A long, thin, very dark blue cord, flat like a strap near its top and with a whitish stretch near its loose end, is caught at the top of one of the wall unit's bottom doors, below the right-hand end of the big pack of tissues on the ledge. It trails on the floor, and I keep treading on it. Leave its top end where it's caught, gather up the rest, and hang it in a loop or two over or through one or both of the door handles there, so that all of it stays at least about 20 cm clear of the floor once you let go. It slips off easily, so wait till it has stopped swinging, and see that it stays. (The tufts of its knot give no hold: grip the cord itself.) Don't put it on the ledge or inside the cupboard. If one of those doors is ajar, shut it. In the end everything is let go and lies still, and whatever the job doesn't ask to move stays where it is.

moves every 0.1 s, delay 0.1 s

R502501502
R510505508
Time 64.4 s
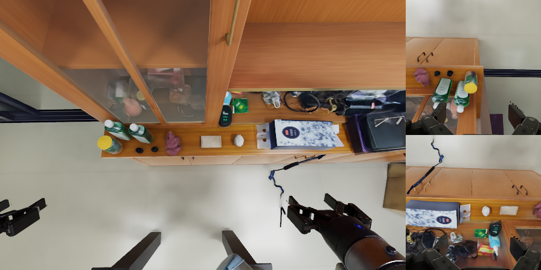C574 R570627245499587549400501496087 L391630242500589546400501498088

R521510517501501501500
R533517526
R544524533502501501500
R554532537503501501500
R563539539503502502500
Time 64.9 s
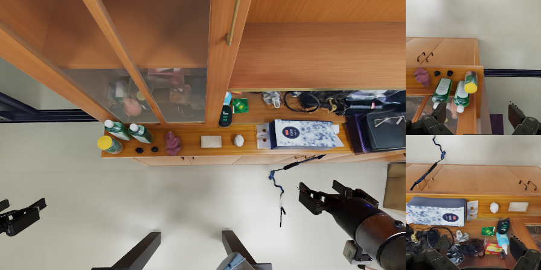C574 R583634255498586550400500497087 L391630242500589546400501498088

R571547538504502502500
R577556535504502502500
R580565529505502501500
R580572523504502501500
R580578515505503501500
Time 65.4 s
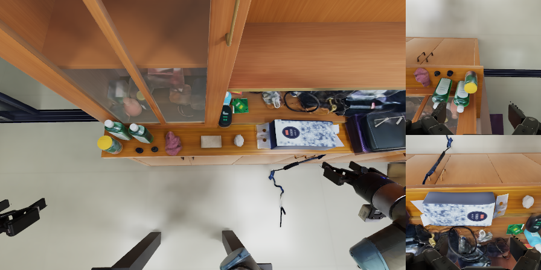C574 R616658271498583556400498500087 L391630242500589546400501498088

R577583507505503501500
R572587498506503501500
R565589490506503500500
R557589482507503500500
R547588477506504500500
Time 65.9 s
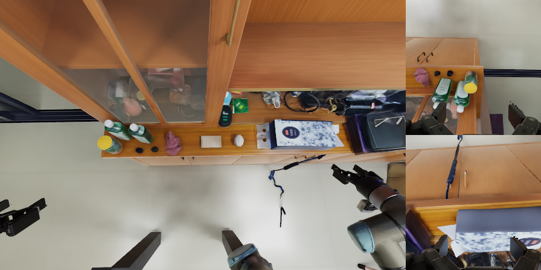C574 R650697272500577563400497504087 L391630242500589546400501498088

R538584472506504500500
R528578470506504499500
R520572468506503498500
R512565469506503498500
R506558470505503498500
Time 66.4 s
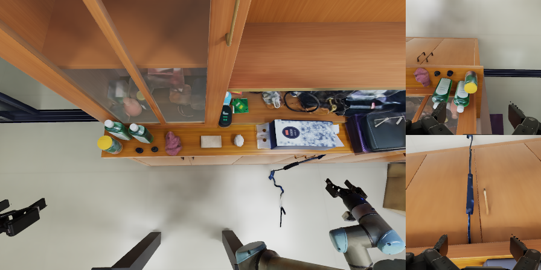C574 R665733259505571570401498510087 L391630242500589546400501498088

R501550473505503499500
R498542476504503499500
R496533480504503499500
R495525484503502498500
R495518489
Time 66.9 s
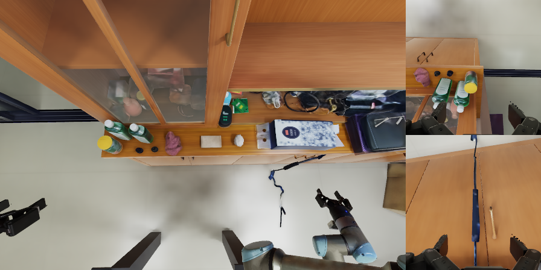C574 R665753248510565575401499514087 L391630242500589546400501498088

R497511493
R499505497
hold
hold
hold
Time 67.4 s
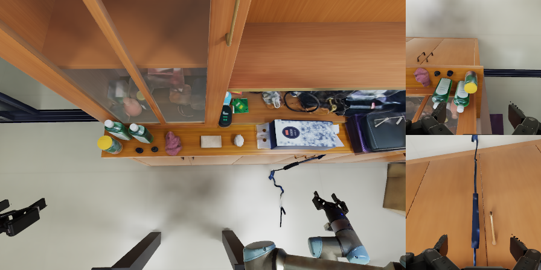C574 R664757245511565575401500515087 L391630242500589546400501498088

hold
L503501503
L511503511501503500500
L523507523501506499500
L536512534502510499500
L550516543502512499500
L563521548503515499500
L576527550503517498500
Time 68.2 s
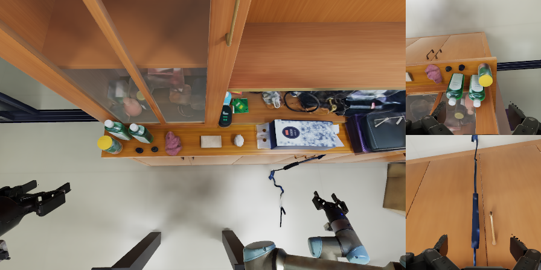C574 R664757245511565576401500515087 L406635255507588548401502511088

L587533548504520498500
L598538544504521498500
L606543537505522498500
L613549527505523497500
L616553515505524497500
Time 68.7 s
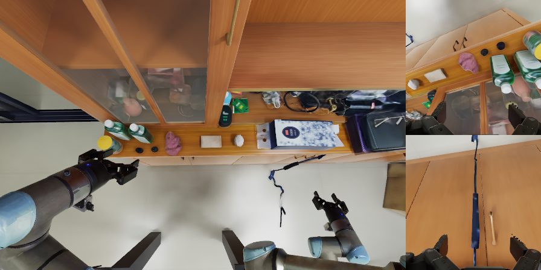C574 R664757245511565576401500515087 L449651275526584548409504542088

L617556502505525497500
L614558489505524497500
L609560478505524497500
L602560468504523496500
L592558461504522496500
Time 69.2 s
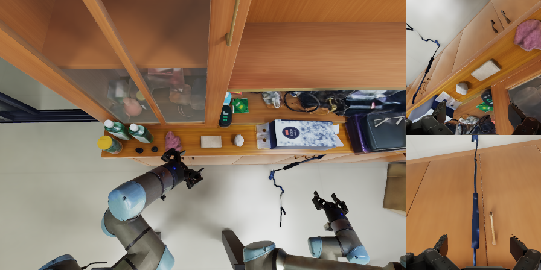C574 R664757245511565576401500515087 L501676273548578541432503573088

L581554455504520496500
L569550453504519497500
L558545453504517497500
L546539457503515498500
L535531463502511498500
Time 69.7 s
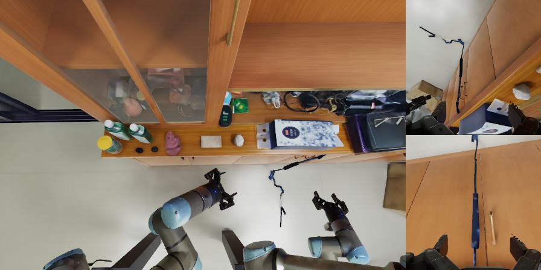C574 R664757245511565576401500515087 L535699253563572528458501591088

L525523472501508499500
L515514482501505499500
L506507492
L501502498
hold
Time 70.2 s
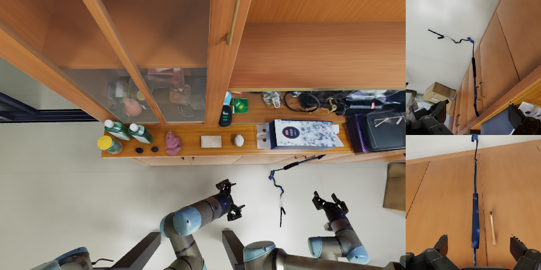C574 R664757245511565576401500515087 L543707243567571523467500594088

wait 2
R502504501
R510515505
R519531512500501500500
R527549518499502500500
R530566524
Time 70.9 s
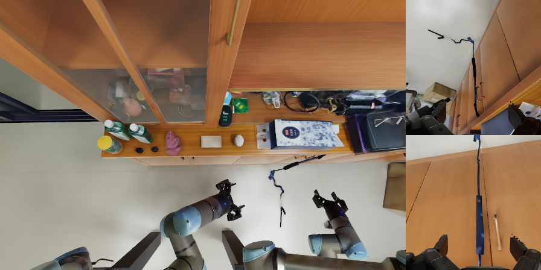C574 R669764248512565575401500515087 L543707243567571523467500594088

R530581528499502500500
R524593533499502501500
R514601534499503501500
R503606535
R492607532500503500500
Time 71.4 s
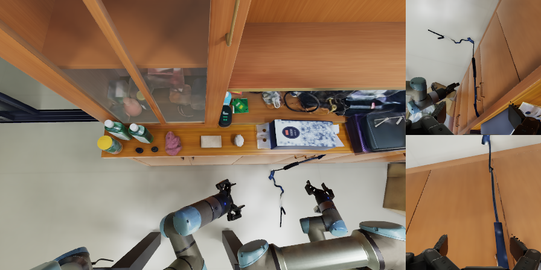C574 R680804262514566574402500519087 L543707243567571523467500594088

R482603529
R473595523501503500500
R468582518
R468567512501503500500
R473550508
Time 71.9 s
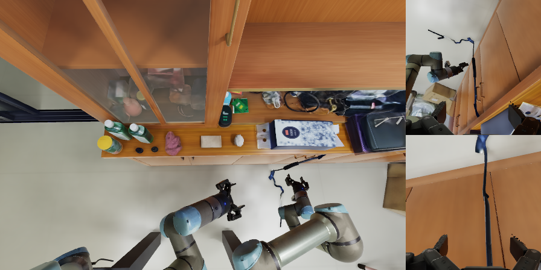C574 R670847273517565574403500523087 L543707243567571523467500594088

R482531504
R492513502
R498503501
hold
hold
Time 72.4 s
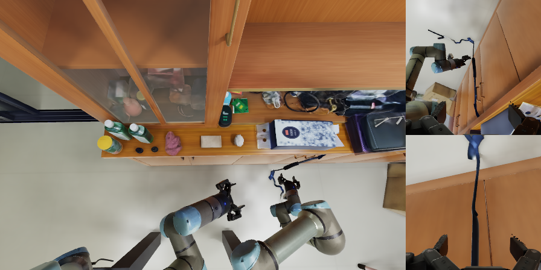C574 R665858274518565574403500524087 L543707243567571523467500594088

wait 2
R501503505501500500482
R503506510501500500482
R503509514500500500484
R503509513
R503509513
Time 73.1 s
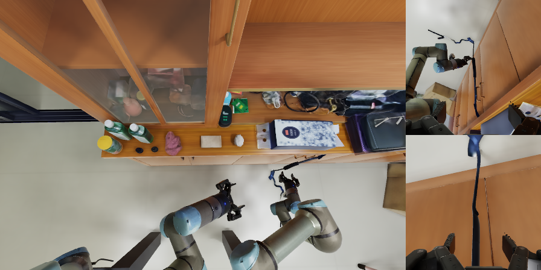C574 R666860278519564574403500524070 L543707243567571523467500594088

R504509513
R503509513
R502507510
R502506509500500500482
R502506509500500500482
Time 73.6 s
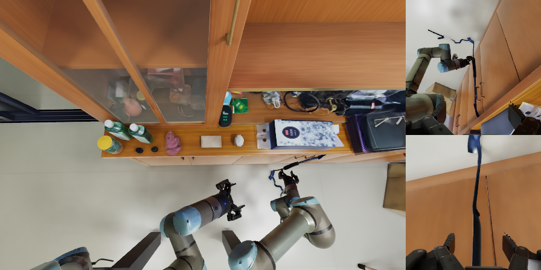C574 R667863283519564574403500524070 L543707243567571523467500594088

R502506510500500500483
R502506508
R502505507
R502505506
R501505507
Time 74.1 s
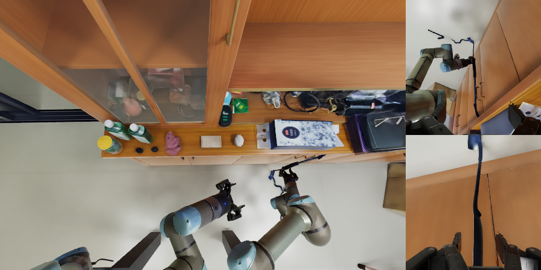C574 R668865287519564574403500524052 L543707243567571523467500594088

R501505506
R501504505
R501503504
R500503504
R500503504
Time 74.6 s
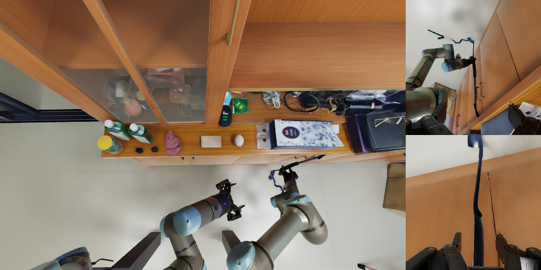C574 R669867290519564574403500524052 L543707243567571523467500594088

R500503503
R501502503
R501502502
R501502502
R500502502
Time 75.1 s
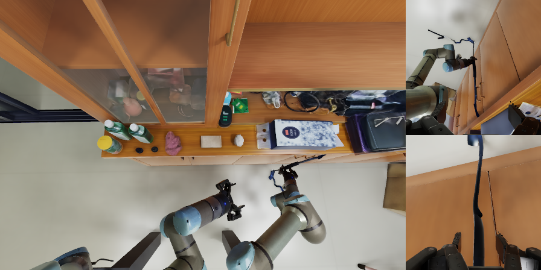C574 R669868291519564574403500524052 L543707243567571523467500594088

R500502502
R500502502
R500502502
R500502502500500500483
R500502502500500500483
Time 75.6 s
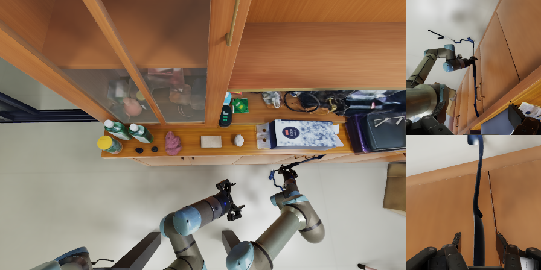C574 R670869292519564574403500524052 L543707243567571523467500594088

R500502502500500501467
R500501502500500501482
R500501502500500500466
R500501502500500500481
R500501501500500500483
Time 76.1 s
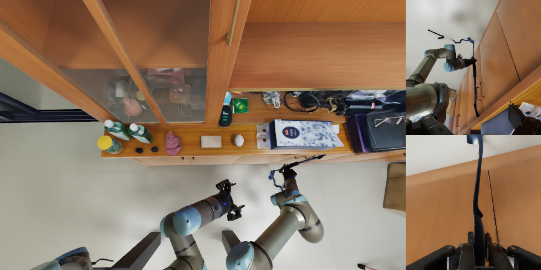C574 R670869293519564574403500524011 L543707243567571523467500594088

R500501500500500500495
R500501500500500500495
R500500500500500500495
hold
R499499500
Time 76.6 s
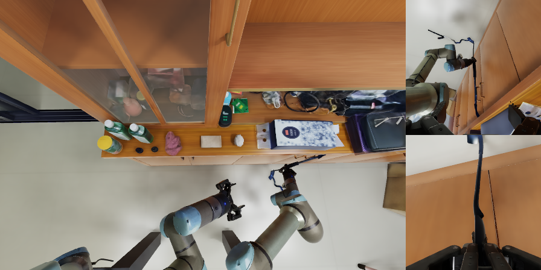C574 R670870293519564574403500524005 L543707243567571523467500594088

R497494500501500501495
R493488498502501502495
R488480497503501502495
R484474495503501503495
R479467494503501504495
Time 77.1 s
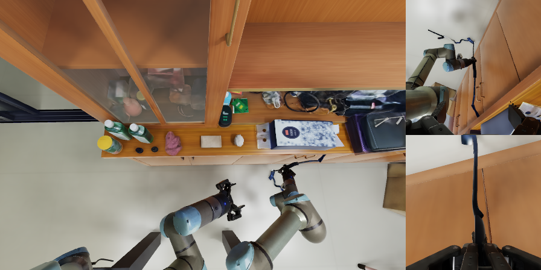C574 R666865292518563575403497525005 L543707243567571523467500594088

R475460493504502505495
R471454491505502505495
R466448490505502506495
R463442488505502506495
R460435487505502506495
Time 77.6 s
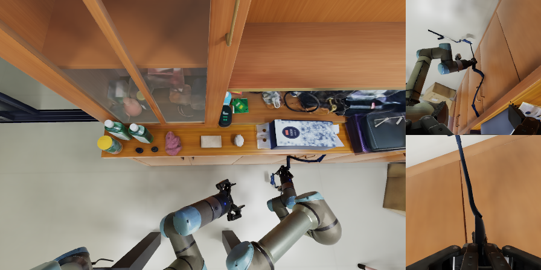C574 R652846288514560579405487527005 L543707243567571523467500594088

R457432485505501506495
R456428484505501507495
R455427484505501507495
R456426484505502507495
R458428485504501506495
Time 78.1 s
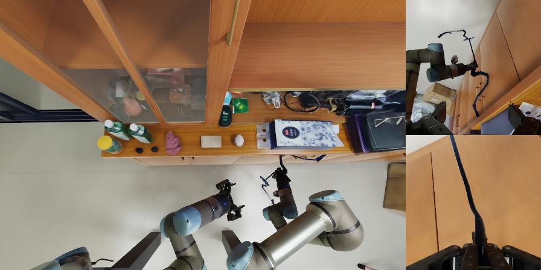C574 R632814281510555583407475528005 L543707243567571523467500594088

R460432485503501505495
R464437487503501505495
R468445488503501504495
R474454490503501504495
R481465492502500502495
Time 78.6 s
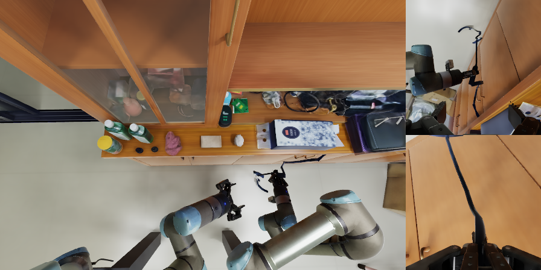C574 R614786274507551586410465528005 L543707243567571523467500594088

R489478496
R496490499
R499498500
hold
hold
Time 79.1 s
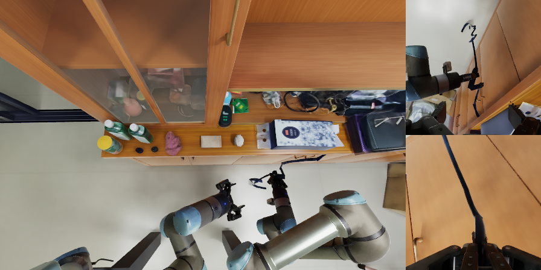C574 R610778273506550586411464527005 L543707243567571523467500594088

hold
hold
L503502501
L513507506500501499500
L527514512
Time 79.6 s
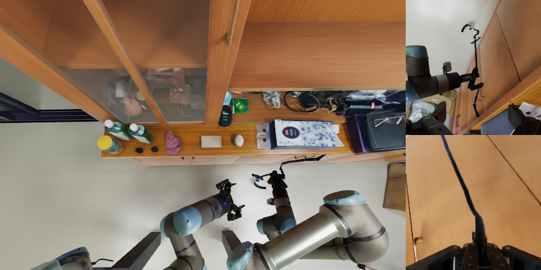C574 R610778273506550586411464527005 L544708244567571523467500594088

L540523519500503498500
L549534523500503497500
L555545527500504496500
L558556529501504496500
L557566530501505496500
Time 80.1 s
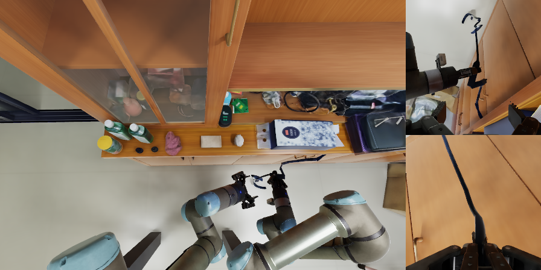C574 R610778273506550586411464527005 L564722253571568520471501596088

L553576529501505496500
L547583527501505496500
L538589523501505496500
L529591518501505496500
L520588514501505496500
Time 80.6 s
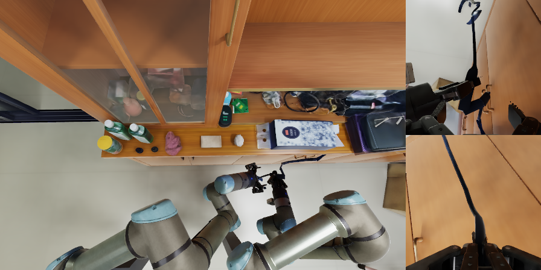C574 R610778273506550586411464527005 L586758266577562516479501598088

L512582509501504496500
L505573505501504497500
L500561502501503498500
L498547501501503498500
L498529500
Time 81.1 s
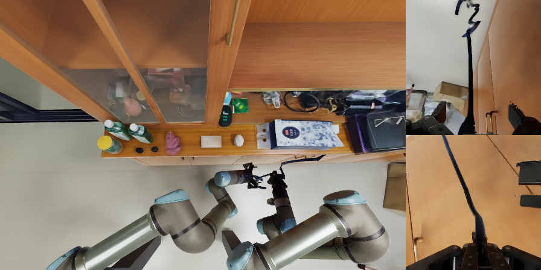C574 R610778273506550586411464527005 L591791269580558512485500599088

L499513500
L499503500
hold
hold
hold
L505503499500500500482
